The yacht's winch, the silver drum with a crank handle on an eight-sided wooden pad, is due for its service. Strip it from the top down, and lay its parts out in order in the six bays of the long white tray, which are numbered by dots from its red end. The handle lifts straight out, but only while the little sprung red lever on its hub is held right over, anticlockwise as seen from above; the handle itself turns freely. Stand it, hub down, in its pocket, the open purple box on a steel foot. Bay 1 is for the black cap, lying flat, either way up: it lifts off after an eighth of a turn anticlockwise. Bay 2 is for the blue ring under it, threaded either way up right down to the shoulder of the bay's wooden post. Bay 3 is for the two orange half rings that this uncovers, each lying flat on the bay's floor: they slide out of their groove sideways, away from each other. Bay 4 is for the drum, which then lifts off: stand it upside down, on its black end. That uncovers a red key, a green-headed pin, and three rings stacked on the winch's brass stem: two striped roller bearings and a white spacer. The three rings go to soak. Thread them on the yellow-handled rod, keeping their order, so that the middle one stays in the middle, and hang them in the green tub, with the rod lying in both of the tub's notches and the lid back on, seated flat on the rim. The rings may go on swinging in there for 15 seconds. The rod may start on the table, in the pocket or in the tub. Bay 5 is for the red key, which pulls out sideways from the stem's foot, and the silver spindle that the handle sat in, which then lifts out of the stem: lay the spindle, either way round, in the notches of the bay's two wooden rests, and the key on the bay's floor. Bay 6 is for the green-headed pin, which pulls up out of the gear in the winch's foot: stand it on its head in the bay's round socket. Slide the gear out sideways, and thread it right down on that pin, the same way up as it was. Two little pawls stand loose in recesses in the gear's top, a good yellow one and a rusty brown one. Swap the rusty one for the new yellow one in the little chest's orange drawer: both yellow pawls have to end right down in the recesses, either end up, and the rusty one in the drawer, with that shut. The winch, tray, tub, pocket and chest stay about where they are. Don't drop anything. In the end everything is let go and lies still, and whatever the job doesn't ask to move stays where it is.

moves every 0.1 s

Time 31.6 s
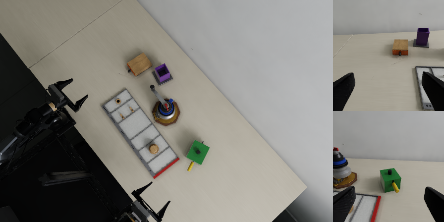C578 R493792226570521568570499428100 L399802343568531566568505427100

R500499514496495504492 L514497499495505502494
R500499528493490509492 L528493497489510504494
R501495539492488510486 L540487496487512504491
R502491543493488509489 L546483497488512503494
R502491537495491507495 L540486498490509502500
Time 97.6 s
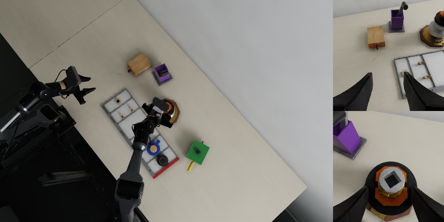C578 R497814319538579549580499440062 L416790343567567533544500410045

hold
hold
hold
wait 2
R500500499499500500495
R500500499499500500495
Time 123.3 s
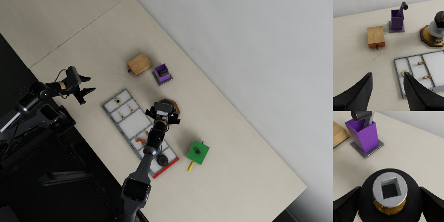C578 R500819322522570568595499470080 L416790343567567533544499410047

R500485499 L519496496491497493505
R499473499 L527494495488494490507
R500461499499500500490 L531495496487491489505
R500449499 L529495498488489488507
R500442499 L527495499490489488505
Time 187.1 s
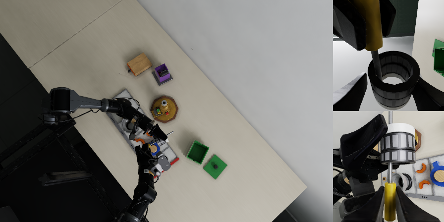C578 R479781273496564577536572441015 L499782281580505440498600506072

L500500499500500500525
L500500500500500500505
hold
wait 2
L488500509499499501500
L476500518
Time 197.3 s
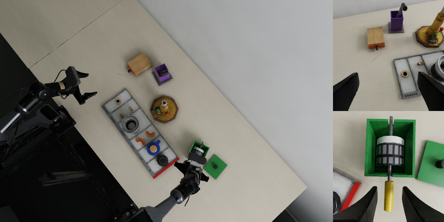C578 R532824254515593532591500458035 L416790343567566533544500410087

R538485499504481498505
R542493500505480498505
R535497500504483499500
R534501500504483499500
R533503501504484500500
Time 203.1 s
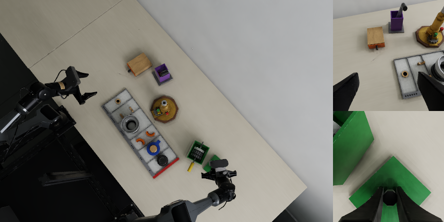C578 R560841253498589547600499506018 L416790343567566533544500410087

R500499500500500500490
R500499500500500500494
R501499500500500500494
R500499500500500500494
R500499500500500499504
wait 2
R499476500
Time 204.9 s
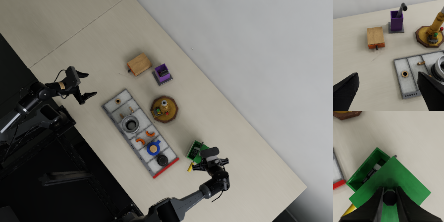C578 R544819265487588546598504520018 L416790343567566533544500410087

R469495517499492504500
R478496511499494503500
R481498508499495503500
R483499507499496503500
R483499507499496503500
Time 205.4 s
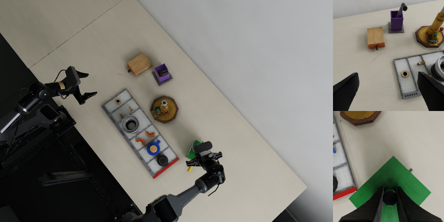C578 R537819269482588544596507526018 L416790343567566533544500410087

R485498506499496503500
R490500502499497502500
R495502498
R498503496
R500504496
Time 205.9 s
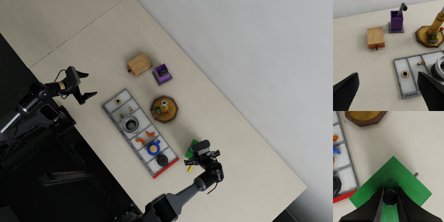C578 R535819270480588543596508528018 L416790343567566533544500410087

R502505495
R501505495
R500504497
R499503498
R498503499
R498503499
R498503499
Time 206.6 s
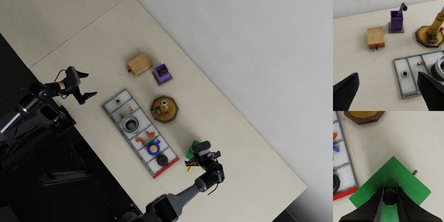C578 R536820269480588543596508529018 L416790343567566533544500410087

R498502499
R499501499
hold
hold
hold
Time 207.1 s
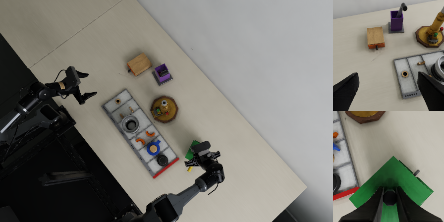C578 R535821269478588542595509529018 L416790343567566533544500410087

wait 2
R504501500
R507503501
R506503501
R504503501
R503502501
R503501501
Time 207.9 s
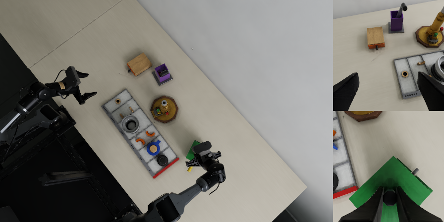C578 R536822269478588542595510529018 L416790343567566533544500410087

R503500501
R503500502
R503500502501499497500
R503501502501500495500
R503503501502500493500
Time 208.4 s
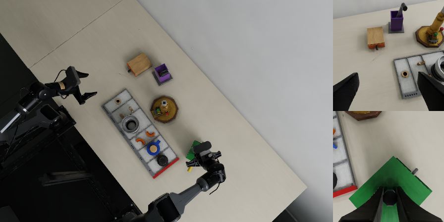C578 R537823269479588542595509530018 L416790343567566533544500410087

R502503501502500493500
R502502502502500493500
R501502503502500494500
R501503503502501495500
R501504503501501496500
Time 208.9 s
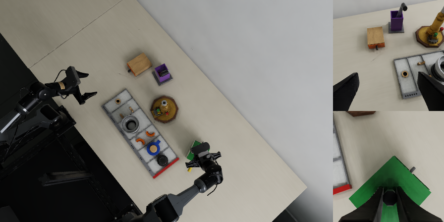C578 R537824269485589544595501531018 L416790343567566533544500410087

R500504503
R500504503
R499504502
R499504502
R499504501
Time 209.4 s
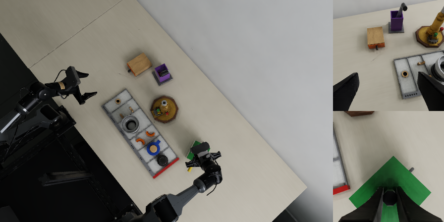C578 R538824269486589544595500530018 L416790343567566533544500410087

R499504501
R500504500
R500503500
hold
hold
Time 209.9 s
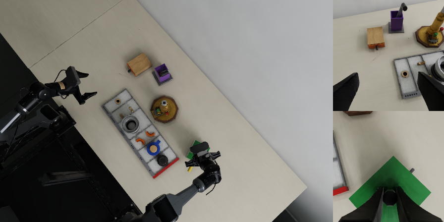C578 R538825269487589544595499530018 L416790343567566533544500410087

R499500500500499501524
R499500500500499501524
R500500500500500500515
hold
R501498500
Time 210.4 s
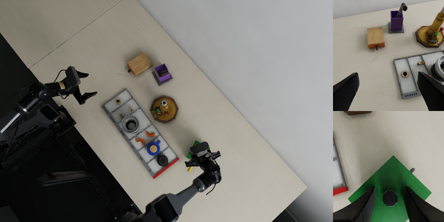C578 R538825269487589544595499530041 L416790343567566533544500410087

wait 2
R497482503
R494465506501499500500
R485469517502498501500
R476480527502497501500
R471493530502497502500
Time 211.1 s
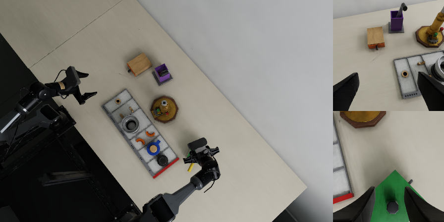C578 R534818275486588545595498532041 L416790343567566533544500410087

R471498533502497502495
R472499534502498502495
R473501533503499502500
R473502534503499502500
R473503535503499502500
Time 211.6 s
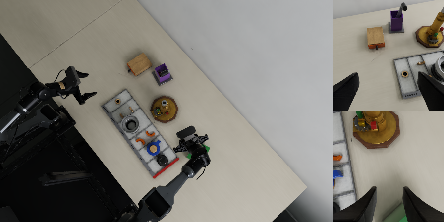C578 R522819288482587546593499538037 L416790343567566533544500410087

R474503534503499502500
R474502536503499502495
R475501536503499501495
R476500534503499501500
R483499524
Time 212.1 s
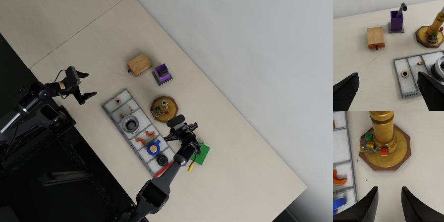C578 R511821301479586547591499542033 L416790343567566533544500410087

R487499521
R488499519502501501500
R490499518
R490499516502500501500
R491499514
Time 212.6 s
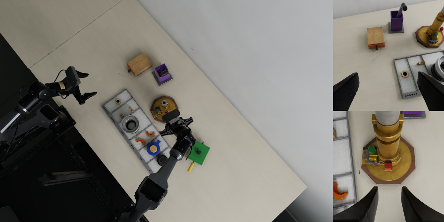C578 R506821307478585548590499543033 L416790343567566533544500410087

R493499512
R494498511
R495498511
R495498511502501501500
R495498510
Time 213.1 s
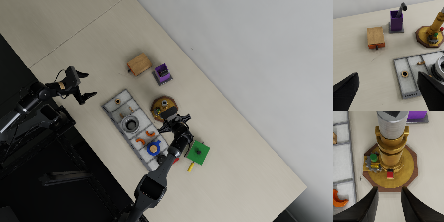C578 R504822310478585548590499543033 L416790343567566533544500410087

R497498507
R499498506
R500498505
R500497504
R500497504
R500497504
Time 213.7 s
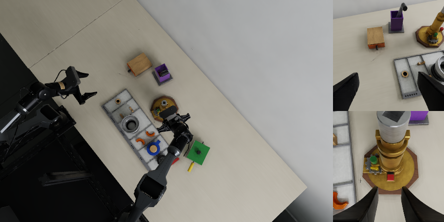C578 R503822311478584549590499543033 L416790343567566533544500410087

R500498503
R500499502
hold
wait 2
R498507505
R496513508
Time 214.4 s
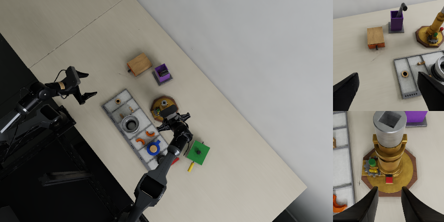C578 R503822313478584550591499542033 L416790343567566533544500410087

R495516510
R496511507
R498508506
R499507505
R499507505
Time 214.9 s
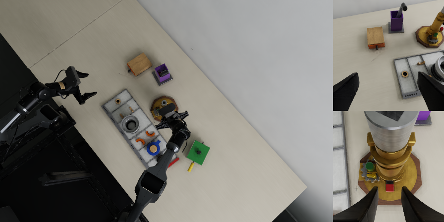C578 R501827315478584549591499542033 L416790343567566533544500410087

R498508505
R498507505
R498507505
R498506504
R499504503
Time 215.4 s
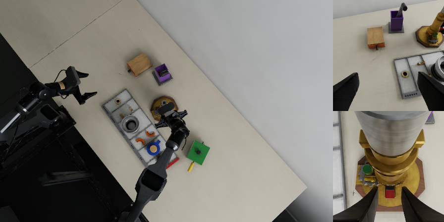C578 R500830317478584549591500542033 L416790343567566533544500410087

R500501501
hold
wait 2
R501500500500499500495
R500500500500499500495
R500500500500499500490
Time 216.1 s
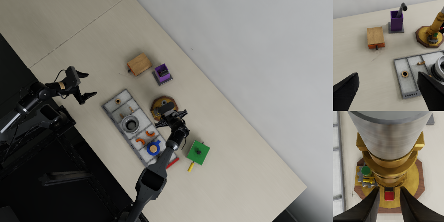C578 R501830318478584550591499542027 L416790343567566533544500410087

R499500499500499500490
R500501499500499500490
R500501499500500500490
R499500499500500500491
R500500500500500500493
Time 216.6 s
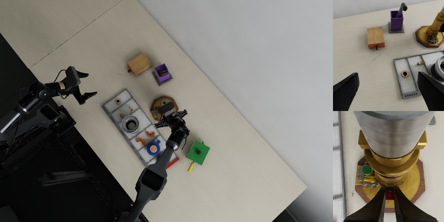C578 R500831317477584549590499543012 L416790343567566533544500410087

R500500500500500500494
R500500500500500500495
R500500500500500500495
R500500500500500500505
hold
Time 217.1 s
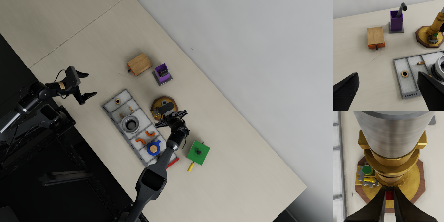C578 R500831317477584549590499543012 L416790343567566533544500410087

hold
hold
R503500493
R507500486
R508496479498502499500
R511491474497504498500
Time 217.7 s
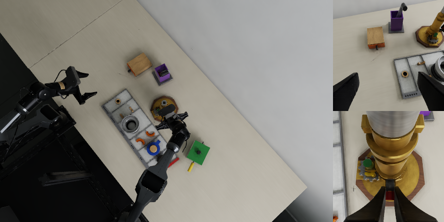C578 R502830314478584550591499541012 L416790343567566533544500410087

R503480475497507497500
R495469477497510496500
R481474488498512497500
R469484497498512498500
R460494503497512500500
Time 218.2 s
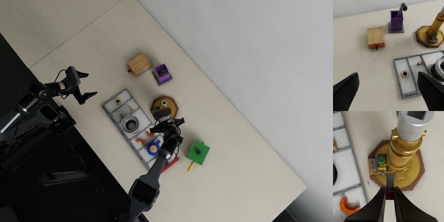C578 R496822309487586549596498528012 L416790343567566533544500410087

R458497504497513500500
R459496504498514500500
R463495504500514500500
R463495505501514500500
R462495506501514500500
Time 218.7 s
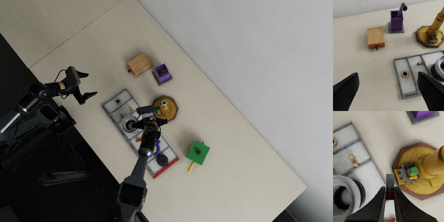C578 R477821311495588548599500510012 L416790343567566533544500410087

R468495505501512500500
R468495504501512501500
R466495505502512501500
R471495504502511501500
R468494505502510501500
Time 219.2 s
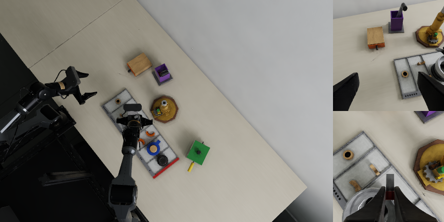C578 R462820313501588548600502494012 L416790343567566533544500410087

R465494505502511501500
R470494505502510501500
R468494506502512501500
R466497506500513500500
R472499505500513500500
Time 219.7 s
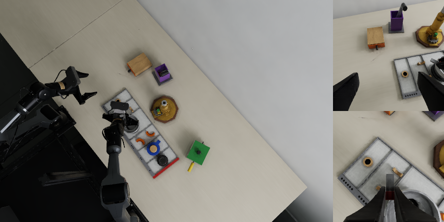C578 R447819316507587549597505478012 L416790343567566533544500410087

R471504504500516499500
R470507505500520498500
R475513505500525497500
R480516503501526496500
R490522502501525496500
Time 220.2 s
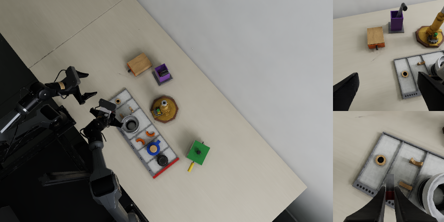C578 R434824318522586545588503452012 L416790343567566533544500410087

R497525501501524496500
R502518501501516496500
R505516501501512496500
R505513502502509496500
R504513502502509496500
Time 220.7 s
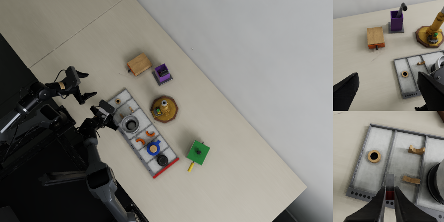C578 R432833318532586541576503435012 L416790343567566533544500410087

R504508502501506496500
R504507501501503497500
R505505502501502497500
R504506502501501497500
R504507501501500497500
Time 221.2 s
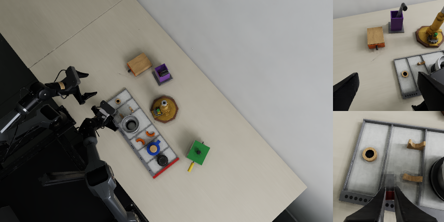C578 R433837318535585539573502432012 L416790343567566533544500410087

R503507502
R503508502
R503508501
R502505500
R503503500
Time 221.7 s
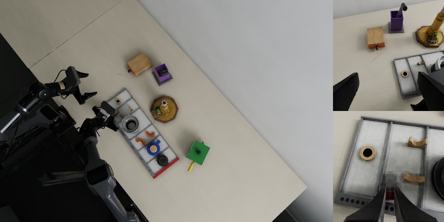C578 R433839318535585539573502432012 L416790343567566533544500410087

R503501500
R503501500
R503501500
R502501500
hold
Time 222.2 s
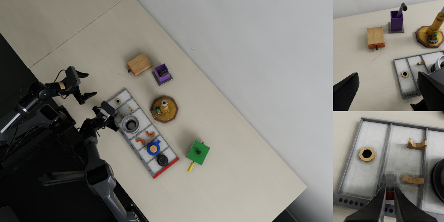C578 R434840318536584540573501432012 L416790343567566533544500410087

hold
hold
hold
hold
R500500500499501500514
R500500500499501500513
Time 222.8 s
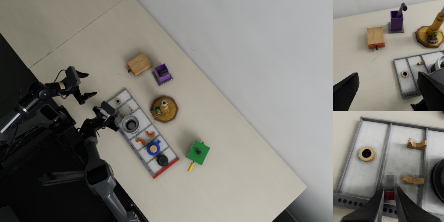C578 R434840318537584540574500432020 L416790343567566533544500410087

R500499500500500500507
R499498501
R499498501
R499498501
R500483499502500501500
R502468496504499501500
R503463495504498500500
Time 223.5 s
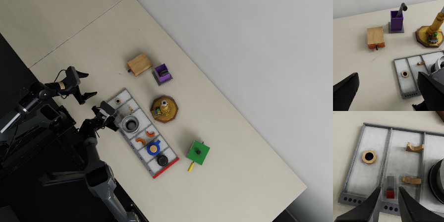C578 R433835318535583542574503432024 L416790343567566533544500410087

R507464486502498499500
R512469477500497497500
R514473474499497496500
R516473472499497496500
R517472471500496496500
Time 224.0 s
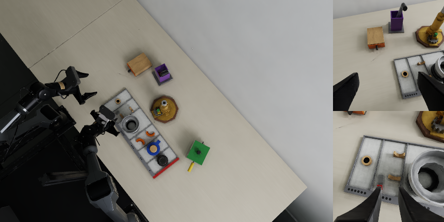C578 R437821310535582545576504435024 L416790343567566533544500410087

R517473472500496496500
R516473473501495496500 L514502496501502497495
R516472473501495496500 L529505492502504494495
R515473473501495496500 L537507491502504491500
R515472473502494497500 L539510492502504490494
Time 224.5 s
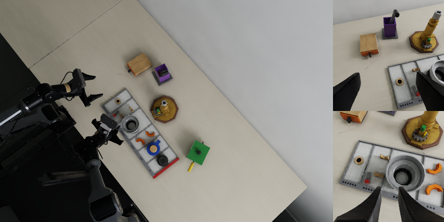C578 R442809299534580549579503439024 L425791341573561530539498408081

R516472472502494497500 L541510492503504490494
R516473473502494497500 L540509491503504490500
R516473473502493498500 L541508490503504489493
R516473472502492498500 L541508490503505489494
R516474472502493499500 L540507490502505489500
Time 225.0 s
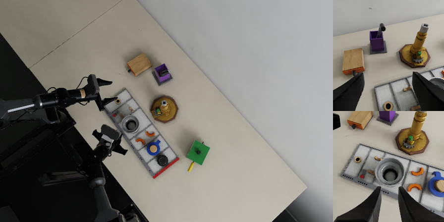C578 R447796288531578555585503447024 L442795337581551528534497406071

R517476472502492500500 L540507489502506489494
R519477472502491501500 L541507486502507489494
R518479473502490501500 L540506485503507489500
R519482474503489501500 L541505486503507489493
R520485474504489501500 L543502487503506488493
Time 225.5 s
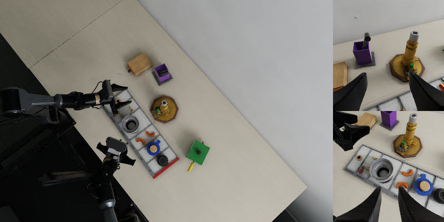C578 R455786276523576561591507458024 L458801333588541522526497403061

R520487475504489500500 L542500487503506488500
R520491478505489499500 L542499486503507487494
R520494480506489498500 L543500486503507487494
R519497482506490498500 L542500485503507488500
R519498484507492496500 L541500484503507488494
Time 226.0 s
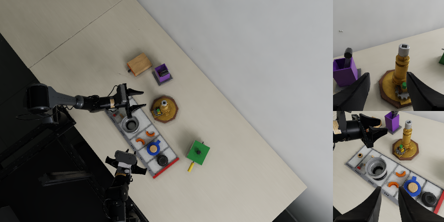C578 R464782267514571569595508471024 L475805329594528517518498402052

R518498487508494495500 L537499485503507489494
R516498489508496495500 L533499486502506489500
R513498491507497496500 L528498487502506491500
R508498495505498498500 L518496490501504493500
R509499495504499497500 L509495492500503495500
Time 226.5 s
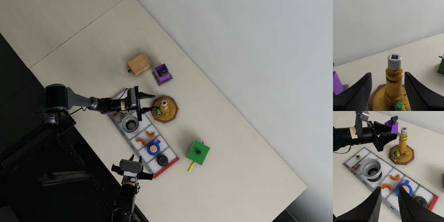C578 R469782262514565575597505477024 L487807327597519512513500401048

R511499495505500496500 L503494493500502497500
R512499494505500496500 L502494494500502497500
R511499495505501496500 L501494494500502498500
R509499496505501497500 L501494494
R509499496504501497500 L501495495
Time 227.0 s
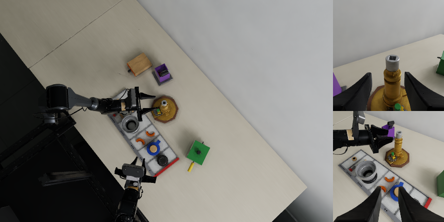C578 R473782260517561577597502477024 L487807326598518511512500401048

R509499496504500496500 L501496497
R508499496504501497500 L501496498
R506499497503501498500 L500497499
R504499499
R503499500
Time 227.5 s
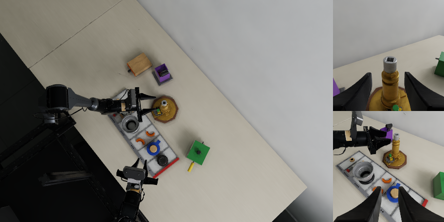C578 R474781258518559579598500478024 L487806325598517511511499401048

R503500500
R503500500
R503500500
R502500500
hold
